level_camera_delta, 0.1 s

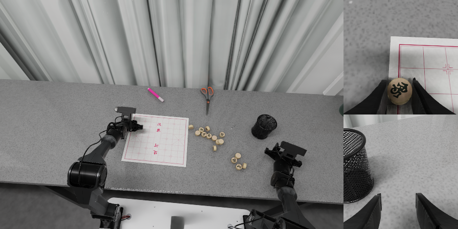R 501 826 387, 39 43 81, 90 0 -44, 38. L -202 881 547, 7 76 64, 99 0 -11, 25. Camera 905, 0 82 57, 100 0 0

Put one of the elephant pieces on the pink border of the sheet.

R500500500500500500499 L500500500500500500496
